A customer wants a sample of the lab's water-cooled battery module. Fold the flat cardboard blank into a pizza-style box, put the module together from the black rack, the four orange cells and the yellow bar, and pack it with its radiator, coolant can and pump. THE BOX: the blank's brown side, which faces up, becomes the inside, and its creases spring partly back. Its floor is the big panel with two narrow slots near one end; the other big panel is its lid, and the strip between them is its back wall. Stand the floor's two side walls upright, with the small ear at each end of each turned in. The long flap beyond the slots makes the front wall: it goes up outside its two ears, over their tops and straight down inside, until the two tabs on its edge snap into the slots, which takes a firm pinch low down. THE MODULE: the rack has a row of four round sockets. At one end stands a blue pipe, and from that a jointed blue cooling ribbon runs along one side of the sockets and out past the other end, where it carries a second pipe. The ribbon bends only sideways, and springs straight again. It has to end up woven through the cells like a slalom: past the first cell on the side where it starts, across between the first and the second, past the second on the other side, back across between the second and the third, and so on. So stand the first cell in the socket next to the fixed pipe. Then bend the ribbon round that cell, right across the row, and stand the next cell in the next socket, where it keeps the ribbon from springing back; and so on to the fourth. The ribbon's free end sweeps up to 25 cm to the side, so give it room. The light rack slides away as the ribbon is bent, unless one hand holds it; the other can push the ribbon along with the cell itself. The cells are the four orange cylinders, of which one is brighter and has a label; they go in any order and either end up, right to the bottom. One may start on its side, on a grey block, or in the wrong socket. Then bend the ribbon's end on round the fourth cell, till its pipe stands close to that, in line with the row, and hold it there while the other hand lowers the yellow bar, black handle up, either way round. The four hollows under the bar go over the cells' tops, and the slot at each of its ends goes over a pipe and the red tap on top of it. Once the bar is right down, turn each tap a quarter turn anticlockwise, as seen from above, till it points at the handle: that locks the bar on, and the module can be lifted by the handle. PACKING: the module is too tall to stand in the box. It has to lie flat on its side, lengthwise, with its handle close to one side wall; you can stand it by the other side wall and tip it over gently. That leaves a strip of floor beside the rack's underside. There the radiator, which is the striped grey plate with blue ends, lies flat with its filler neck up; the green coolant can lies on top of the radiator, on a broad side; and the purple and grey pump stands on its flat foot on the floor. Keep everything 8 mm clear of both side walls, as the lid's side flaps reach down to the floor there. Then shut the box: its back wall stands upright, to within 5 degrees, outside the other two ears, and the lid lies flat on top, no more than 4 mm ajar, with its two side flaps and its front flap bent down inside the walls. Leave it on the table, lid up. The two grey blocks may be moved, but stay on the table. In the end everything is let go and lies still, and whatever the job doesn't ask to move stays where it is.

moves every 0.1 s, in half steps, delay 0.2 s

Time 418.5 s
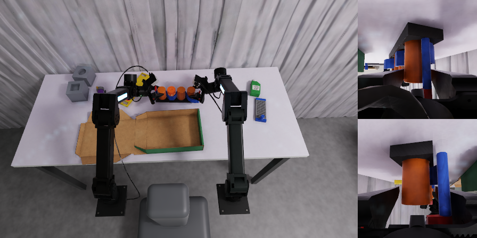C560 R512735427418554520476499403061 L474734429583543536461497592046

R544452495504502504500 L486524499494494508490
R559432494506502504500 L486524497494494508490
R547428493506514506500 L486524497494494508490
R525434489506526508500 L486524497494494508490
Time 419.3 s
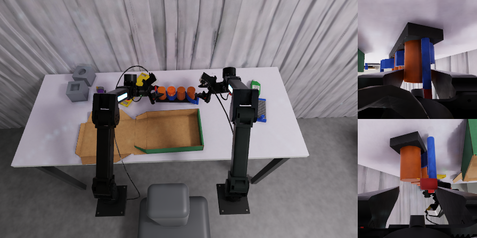C560 R520723421423556532460497408061 L474734429583543536461497592046

R496454502508544506496 L486524497494494508490
R496458500508542506500 L486524497494494508490
R494464498508542506500 L486524497494494508490
R494468498508542506500 L486524497494494508490
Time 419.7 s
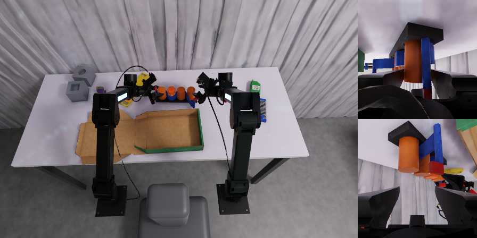C560 R518718418435556551437498423059 L474734429583543536461497592046

R494472498508542506500 L486524497494494508490
R496474496508542506500 L486524497494494508490
R496474496508542506500 L486524497494494508490
R494474496510542507500 L486524499494494508490
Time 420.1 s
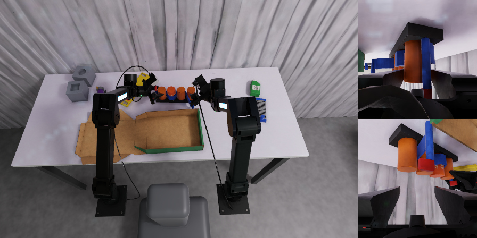C560 R515717414452557566419499442058 L474734429583543536461497592046

R494474494510544507495 L486524497494494508490
R496474494508544506495 L486524497494494508490
R496472494507544508500 L486524497494494508490
R496474494507542508500 L486524499494494508490
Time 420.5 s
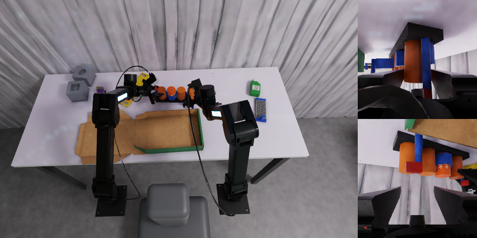C560 R512717410475557578405501469054 L474734429583543536461497592046

R496478492507542508500 L486524497494494508490
R497480490508544506500 L486524497494494508490
R497482488506544506500 L486524497494494508490
R497482490506544508500 L486524499494494508490
